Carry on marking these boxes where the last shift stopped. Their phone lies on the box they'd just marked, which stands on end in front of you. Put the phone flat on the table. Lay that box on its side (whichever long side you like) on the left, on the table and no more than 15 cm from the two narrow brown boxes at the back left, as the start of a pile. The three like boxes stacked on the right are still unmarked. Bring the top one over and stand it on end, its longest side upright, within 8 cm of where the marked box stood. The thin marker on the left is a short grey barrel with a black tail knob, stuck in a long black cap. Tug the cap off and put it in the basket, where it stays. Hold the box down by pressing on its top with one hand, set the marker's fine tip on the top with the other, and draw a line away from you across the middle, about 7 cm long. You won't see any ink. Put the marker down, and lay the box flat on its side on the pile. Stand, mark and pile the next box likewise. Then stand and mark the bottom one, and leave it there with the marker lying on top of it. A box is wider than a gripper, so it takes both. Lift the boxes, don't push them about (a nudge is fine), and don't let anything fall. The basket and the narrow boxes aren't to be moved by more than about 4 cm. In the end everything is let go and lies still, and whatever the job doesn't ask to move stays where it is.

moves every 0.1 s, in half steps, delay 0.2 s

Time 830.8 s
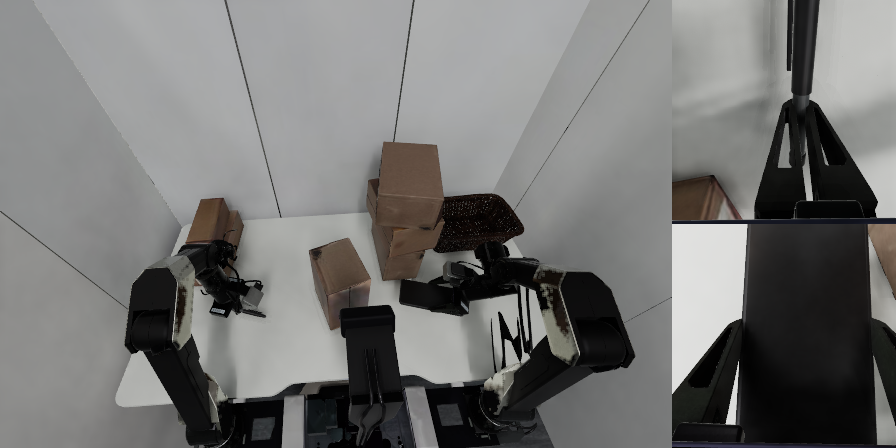C549 R563687345425565515521501598077 L426695341510599496467500406009

R508556505 L494528496
R504526506 L498526496
R501506508506500498490 L500516496
R501504508506500496490 L500506498
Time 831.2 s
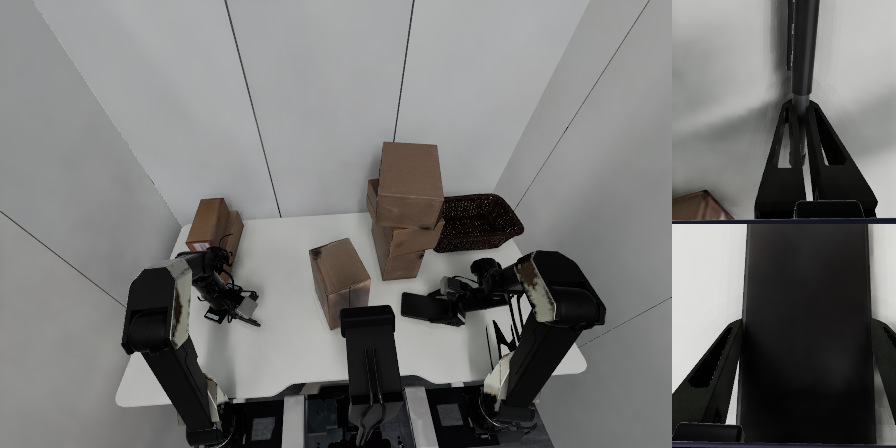C549 R564699345425564514520501598077 L424700340510599497463500407009

R502504506
R502502506
R502502506
R504502506
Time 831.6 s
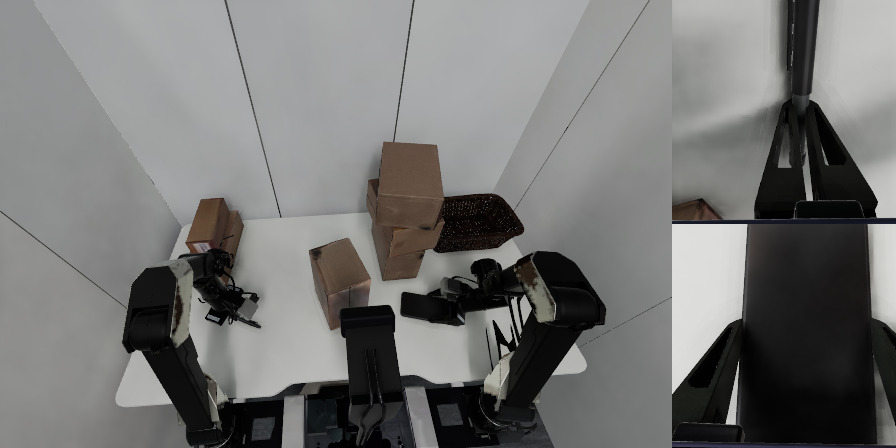C549 R564699345425564515519500598077 L425700340510599496463500407009

R504502506
R504502506
R504502506
R504502506502500498520 L500500500500500500517
R504502506502500498520 L500500500500500500517
R500478506504498498515 L502482500500500498513
R497456508506498496500 L502466500
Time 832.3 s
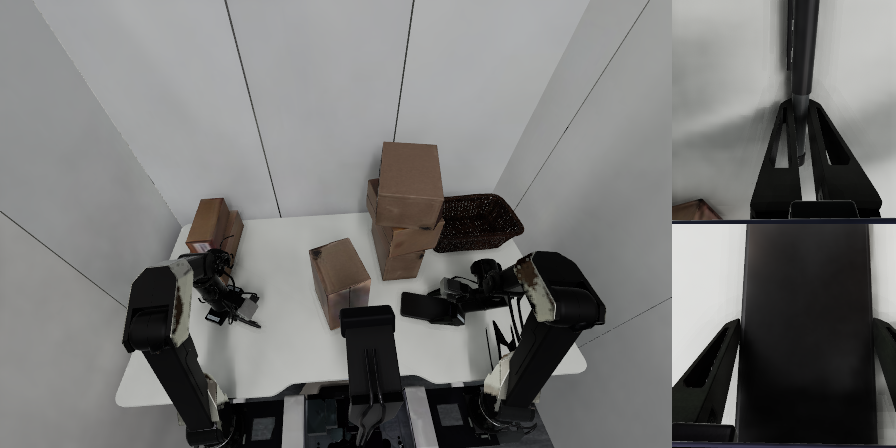C549 R564700345425565515519500598094 L424701340510599496463500407023

R481440515524488496500 L514456503500492494500
R466436522544476495500 L526452504501486488500
R452442521557468494460 L554452502494472475533
R446448522561466493460 L578454502488462467533
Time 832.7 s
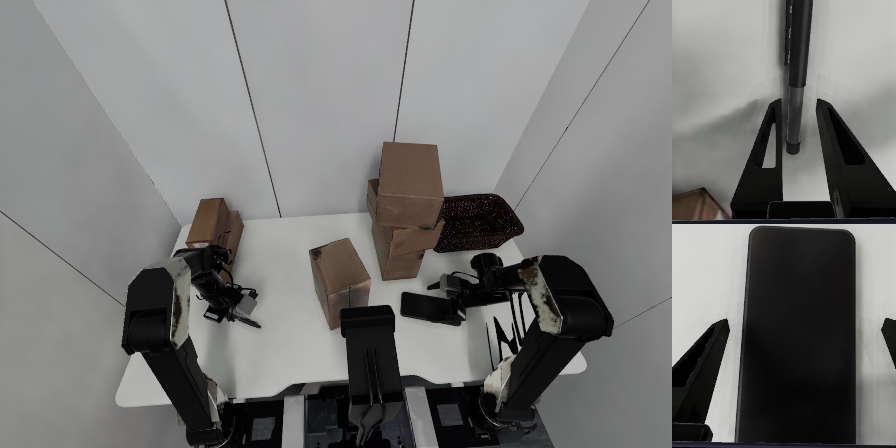C549 R562692347427566517513488599096 L427694339514599495468499405024

R441450516563466495460 L586458500485460463520
R439452511561466495460 L586460500483460463500
R437452511561466495460 L586458500481462464500
R437450513561466495466 L586456502481462464500
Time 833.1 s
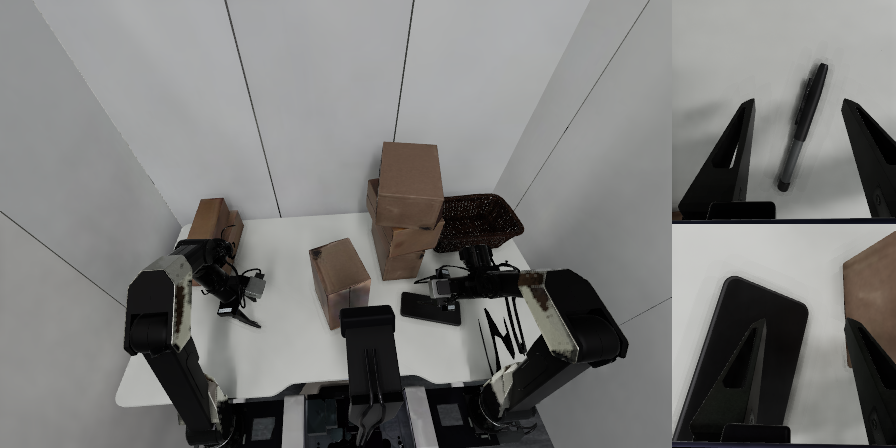C549 R550683352426561529487445583026 L445685339544589492501491400057

R435452513563466495482 L586452504481462462500
R435452513563466493500 L584450506481464462500
R435454511561468493500 L580448504481466462500
R433452511559468494500 L576448504479468462500
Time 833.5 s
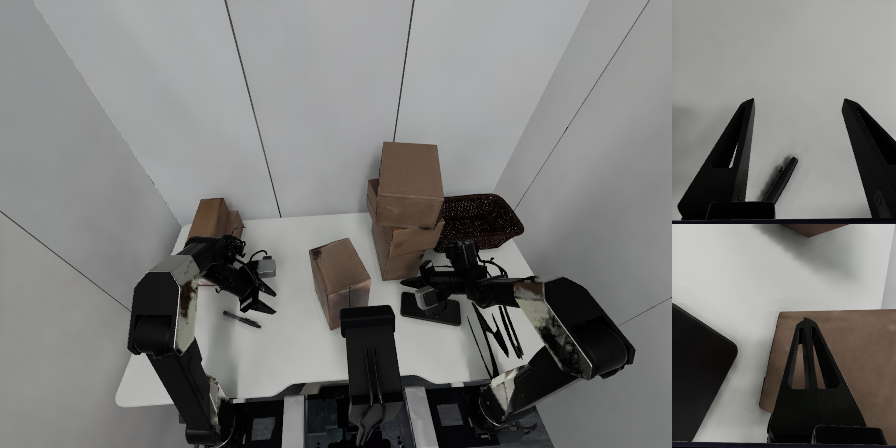C549 R539675355423552536468418548000 L463676341568573495525471408057

R437456509554470496500 L560454502482474469500
R443460508550474498500 L548462502486482475500
R458470505536480499500 L532472498491488481500
R470476504526484500500 L522480498495492488500
